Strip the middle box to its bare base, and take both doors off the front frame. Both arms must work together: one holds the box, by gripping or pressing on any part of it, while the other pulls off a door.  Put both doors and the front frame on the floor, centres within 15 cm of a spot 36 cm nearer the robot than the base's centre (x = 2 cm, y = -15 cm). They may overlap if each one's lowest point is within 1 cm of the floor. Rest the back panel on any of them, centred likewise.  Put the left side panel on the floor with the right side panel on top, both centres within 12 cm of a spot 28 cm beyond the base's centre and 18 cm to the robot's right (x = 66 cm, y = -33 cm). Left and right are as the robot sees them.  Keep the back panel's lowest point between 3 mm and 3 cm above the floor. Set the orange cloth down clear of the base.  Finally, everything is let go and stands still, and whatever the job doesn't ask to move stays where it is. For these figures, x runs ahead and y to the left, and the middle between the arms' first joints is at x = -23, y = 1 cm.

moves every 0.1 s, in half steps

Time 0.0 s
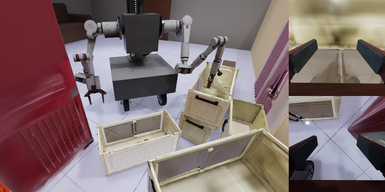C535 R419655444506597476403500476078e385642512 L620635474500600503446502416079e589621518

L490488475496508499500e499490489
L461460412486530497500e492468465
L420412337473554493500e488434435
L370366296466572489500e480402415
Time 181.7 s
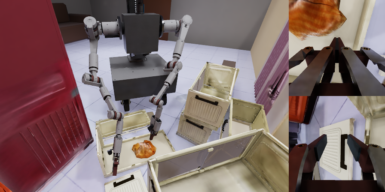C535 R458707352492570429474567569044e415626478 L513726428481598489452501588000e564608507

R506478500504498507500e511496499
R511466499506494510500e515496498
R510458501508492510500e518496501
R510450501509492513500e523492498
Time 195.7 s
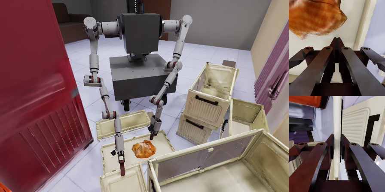C535 R472695345517559421477580555011e415630483 L514726428482598489452501588000e564608507

R500502502
hold
hold
hold
hold
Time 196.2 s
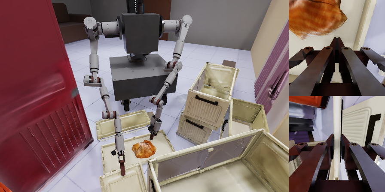C535 R473694345517559421478580555011e415630483 L514726428482598489452501588000e564608507

R499512504502500500535
R496524509502500500535 L498498500
R495526511502500500529
R497526512504500501511 L498498500
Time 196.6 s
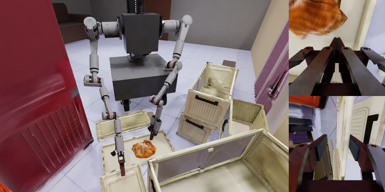C535 R472697346517559421478580556043e415630484 L514726428482598489452501588000e564608507

R495528511 L498496500
R498520510
R495520511504500501500 L499498498
R494524515 L499496496
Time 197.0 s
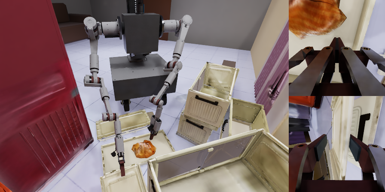C535 R471701348517561423478579557044e415630484 L514726428482598490452500588000e564608507

R494524515 L499496498
R494524517501500502500 L499496498
R494524515503500503500
R494524515 L499496498
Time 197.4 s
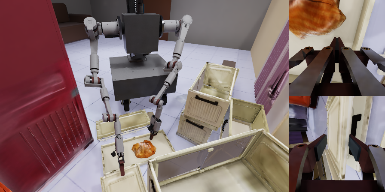C535 R470707351516562424477578559044e414631486 L513726428482598490452500588000e564608507

R495522513 L499496498
R498514510502500500500 L499498498
R495506511504500501500 L499496498
R492502515504500501500 L497496495
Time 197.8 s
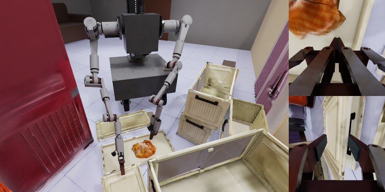C535 R470709353516564425476577560044e414632487 L513726428482598490452500588000e564608507

R494502517504500501500 L497496497
R494504517 L500496498
R494502515504500501500 L499496498
R495502513
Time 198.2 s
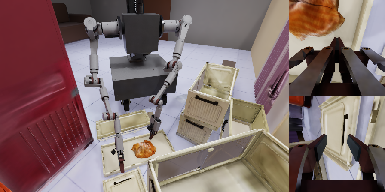C535 R469709357515566426476575562044e412634490 L513726428481598490452500588000e563607507

R496500509502500500500
R495504511 L500498498
R497502505
R497498503506500501500
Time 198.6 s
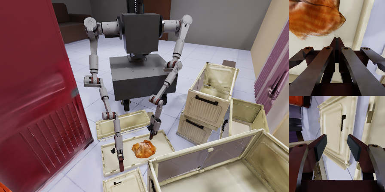C535 R468710359515568428475573563044e411635491 L513725428482598490452500588000e564607506

R500494502508500502500 L499498498
R500490498506500501500
R500492498 L500498498
R500492498504500501500
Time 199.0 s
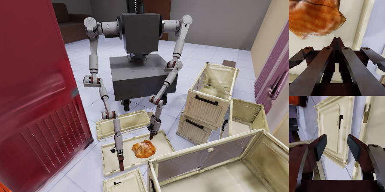C535 R467710360514571431475570567044e411634489 L513725428482598490452500588000e563607506

R500496500 L498498500
R500494498504500501500
R500496500
R500492498504500501500 L500498500
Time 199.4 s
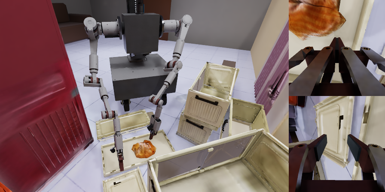C535 R467709360514573433474568569044e412633488 L513725428482598490452500588000e563607506

R500496500
R500494498504498501500
R500496500 L500498498
R500494500504500501500
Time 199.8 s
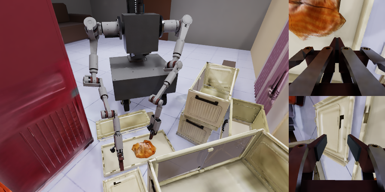C535 R467708360514575435473566571044e412632487 L513725428482598490452500588000e564606506

R500496502
R500492498502500500500
R500496500503500503500 L498498500
hold
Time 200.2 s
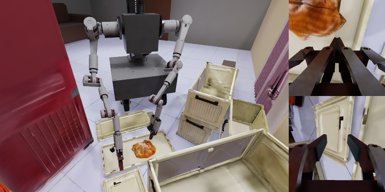C535 R467706359513576437473564572044e412631485 L513725428482598490452500588000e564606506

hold
hold
hold
L510488492500496498500e507496496
L538454472505482495500e528490487
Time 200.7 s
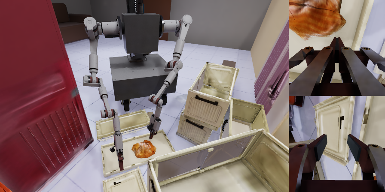C535 R467706359513576437473564572044e412631485 L514722427483598491449499586000e565605505

L570412452508468494500e550480475
L588380444506460491500e573476471
L599370451505458489500e577472472
L586384460502464490500e564470477
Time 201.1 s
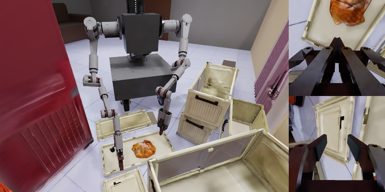C535 R467706359513576437473564572044e412631485 L530701418491599493428499570000e576601500

L553426476501478494500e536478487
L521468489500492498500e514490493
L505494495
L500500500
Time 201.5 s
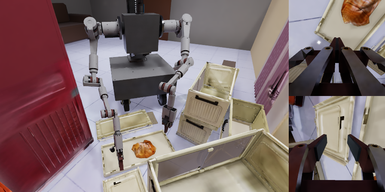C535 R467706359513576437473564572044e412631485 L538691415494600492422500562000e581598498

hold
hold
R500488500500500500533
R500476500500500500533
R500476498500500500523
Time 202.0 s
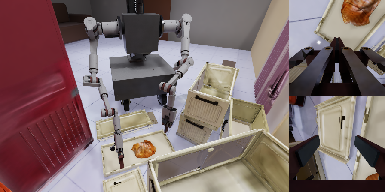C535 R468704360512577437473564572074e412631485 L538691415494600492422500562000e581598498

R500476498500500500507
R498474500
R498478500
R500490498
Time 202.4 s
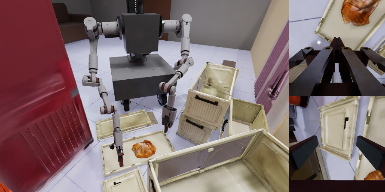C535 R468699359512577437473564572077e411631485 L537691415494600492422500562000e581598498

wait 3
R500500502e498502501
R505502503500496502500e500500500
R511504507502490507500e504498499
R514506510504486509500e507496496
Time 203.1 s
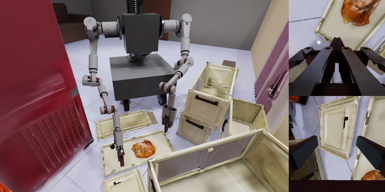C535 R468699360513578438467562571077e412631485 L537691415494600492422500562000e581598498

R519508513503482511500e508496494
R525510517504478516500e510494492
R528510520506474518500e513492489
R533508523505470520500e515490489
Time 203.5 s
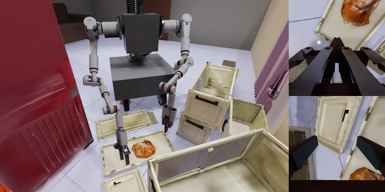C535 R474702364514581444447554565077e414629483 L537691415494600492422500562000e581598498

R535510525505466520500e515490489
R536512528507462520500e518488488
R534510529507460522500e520486486
R537508532506458524500e520486485
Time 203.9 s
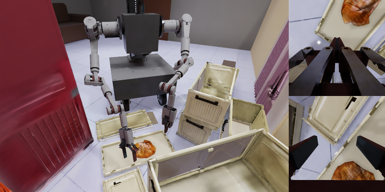C535 R481704371515587452422540548077e418627480 L537691415494600492422500562000e581598498

R537508534508456525500e522484485
R537506534509452523500e522484485
R534504536507450522500e520484486
R531504539507450522500e520484486
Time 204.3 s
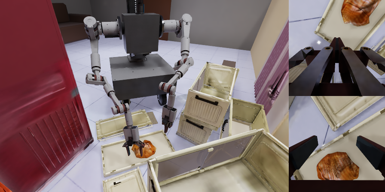C535 R488706379515592463404522516077e422623477 L537691415494600492422500562000e581598498

R531504539507448522500e522482485
R529500538507448520500e522480485
R528498538508448518500e522480485
R526498537508446518500e522480485
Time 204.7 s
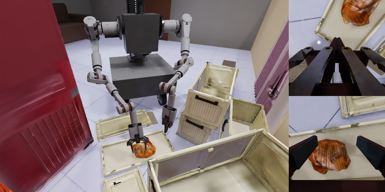C535 R494706387513596475403507477077e427620474 L537691415494600492422500562000e581598498

R522496536508448517500e524480487
R520494536509448515500e521480489
R518494535507450514500e519482488
R514492533507452514500e519482490
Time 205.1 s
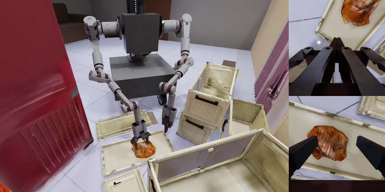C535 R498706395510598485419499441077e431616472 L537691415494600492422500562000e581598498

R511492530507454512500e519482490
R512490528508458508500e515484491
R508490525506460508500e515484491
R507490522504464507500e512486493
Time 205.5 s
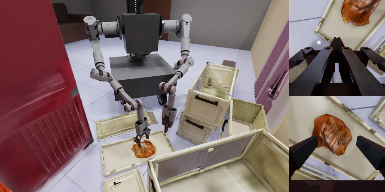C535 R500704401506600493442498418077e435612470 L537691415494600492422500562000e581598498

R505492520507468506500e512486493
R504492517505472505500e514486495
R505492514503476503500e509492496
R503494511503482503500e507492496
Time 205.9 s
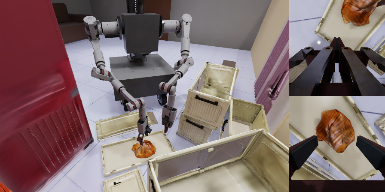C535 R501702405504600498460500408077e437610469 L537691415494600492422500562000e581598498

R502496509503488503500e507492496
R499498504501492502500e504496499
Re500500500
hold
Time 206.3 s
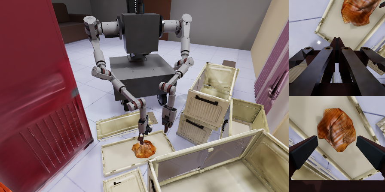C535 R501702406503600499464500407077e438610469 L537691415494600492422500562000e581598498

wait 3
R504526501499494496500e499506506
R505586503499484487500e500518516
R499626504496478484500e502524523
R491608512497484489500e503522521
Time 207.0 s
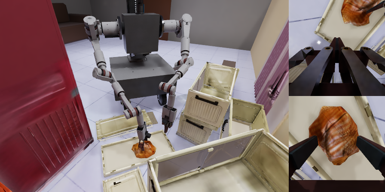C535 R501719405512599497476500403077e438612471 L537691415494600492422500562000e581598498

R491546510499494496500e502508509
R497510505
hold
hold
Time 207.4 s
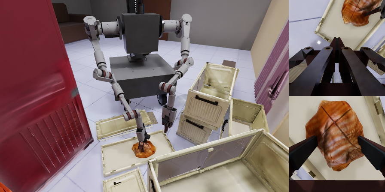C535 R501722406513599497478500402078e438614473 L537691415494600492422500562000e581598498

hold
hold
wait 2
R500498500502500500494
R500494500500500500494
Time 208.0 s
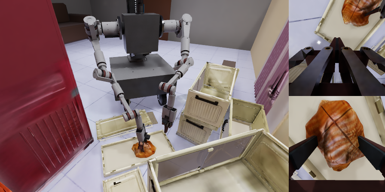C535 R501722406513599497477501403077e438613472 L537691415494600492422500562000e581598498

R500492500500500500488
R500494502500500500488
R500494498500500500488
R498496500500500502488
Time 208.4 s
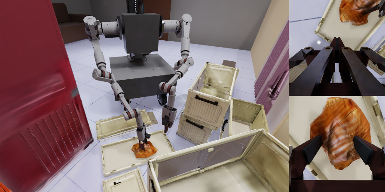C535 R502720406513599497478500403061e437614473 L537691415494600492422500562000e581598498

R498496500500500502488
R500496500500500500488
R500498500502500500488
R498498500500500500488
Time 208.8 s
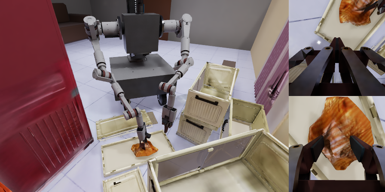C535 R502719406513599497477500403050e437614472 L537691415494600493422500562000e581598498

R498498500500500500488
R498500501502500500488
R498486500501500502494
R498474500501500504494
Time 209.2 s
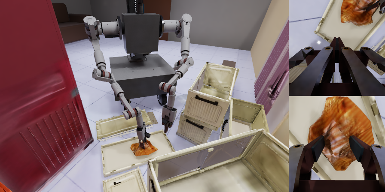C535 R501718407512599498477501403049e436614472 L537691415494600493422500562000e581598498

R498472500500500506494
R500472498500500506504
R500472498500498506500
R500470498502498507500
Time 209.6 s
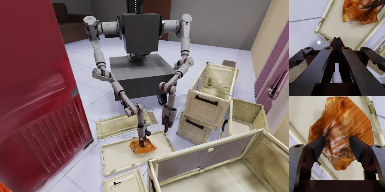C535 R500713407507600499478501403049e437612471 L537691415494600493422500562000e581598498

R500478498
R503478497
R500474498
R500472498500500502500
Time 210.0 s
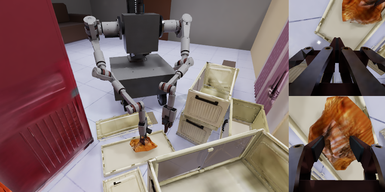C535 R501708406506600499478500402049e437611470 L537691415494600493422500562000e581598498

R500472500e506498501
R500470500501500502500
R504470501
R500480498
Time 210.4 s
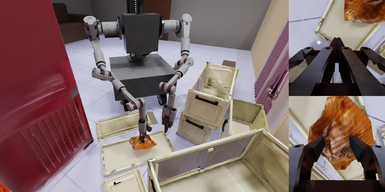C535 R500702407503600500478501402049e437611470 L537691415494600493422500562000e581598498

R500480498
R500474498
R500472498
R500472500
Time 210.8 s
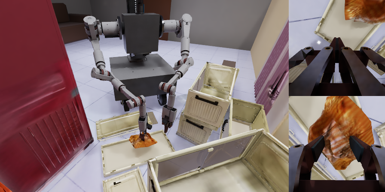C535 R500698407503600500478501402049e436611469 L537691415494600493422500562000e581598498

R500470498
R500470498
R500480498
R500492498e507502506
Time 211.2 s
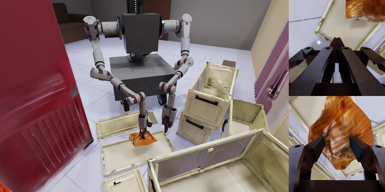C535 R500692406503600499478500402049e435610469 L537691415494600493422500562000e581598498

Re509502506
R503500503
hold
hold
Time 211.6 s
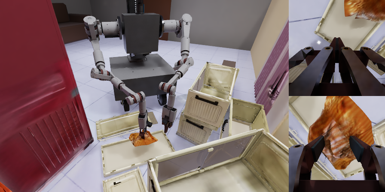C535 R501691406504600499478500403049e436610469 L537691415494600493422500562000e581598498

hold
hold
R496500493498504500500e500500500
R486496474496516499500e498502501
R471494451492532498500e494504500
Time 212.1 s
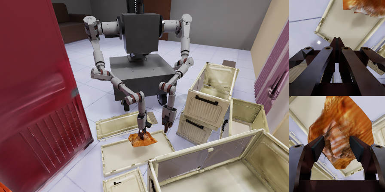C535 R500691404504600498473499404049e436610469 L537691415494600493422500562000e581598498

R452492428489544495500e485506500
R428492410485556494500e481510501
R405492402485566494500e479510503
R378494397485572494500e475510502
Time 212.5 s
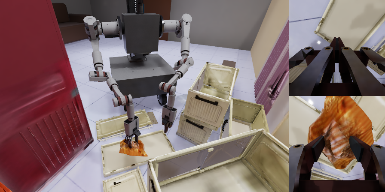C535 R481689382503599484431490428049e432612469 L537691415494600493422500562000e581598498

R352498401483578496500e471510501
R331502410484580496500e468512502
R314510426486578497500e469510500
R308512443486576498500e468512502
